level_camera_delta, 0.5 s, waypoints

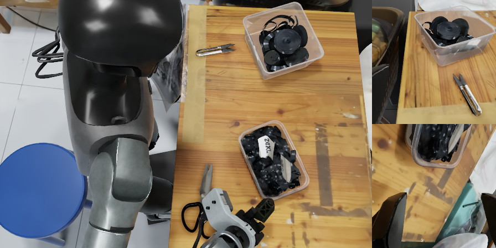R 146 728 38, 55 69 47, 53 -73 44, 56. L -20 671 527, 96 24 -14, -14 -1 -99, 82. Camera 853, 0 96 29, 100 0 0

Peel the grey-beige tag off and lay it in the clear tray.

R502493497502500499501 L500500500500500500500
